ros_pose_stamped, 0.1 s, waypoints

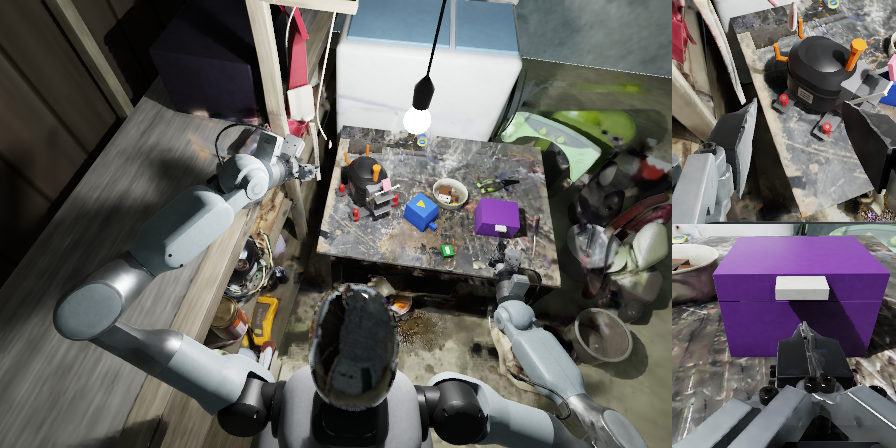R 544 -498 64, 97 -12 -20, -12 -99 -1, 0. L 583 121 384, 68 -35 -64, -46 -89 0, 50. Camera -97 19 1188, 52 2 -85, 3 -100 -1
right_pose: {position: {x: 0.5435, y: -0.4985, z: 0.0645}, orientation: {x: 0.774, y: -0.050, z: 0.630, w: 0.037}}
right_gripper: {position: 0.0000}
left_pose: {position: {x: 0.5832, y: 0.1207, z: 0.3845}, orientation: {x: 0.880, y: -0.217, z: 0.411, w: 0.101}}
left_gripper: {position: 0.0501}

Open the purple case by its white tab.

right_pose: {position: {x: 0.5717, y: -0.5023, z: 0.0672}, orientation: {x: 0.776, y: -0.047, z: 0.628, w: 0.039}}
left_pose: {position: {x: 0.5837, y: 0.1204, z: 0.3846}, orientation: {x: 0.881, y: -0.218, z: 0.406, w: 0.103}}
left_gripper: {position: 0.0497}
